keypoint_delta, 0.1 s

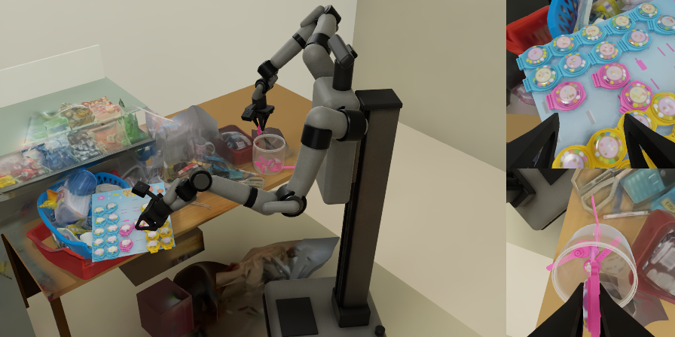R 33 1098 1893, 8 99 -11, -86 12 50, 10. L -344 1088 1300, -73 66 16, 23 2 97, 55. Camera 1322, 0 56 83, 100 0 0

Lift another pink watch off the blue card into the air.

R536510527480504524496499514 L465510479503506497509508487
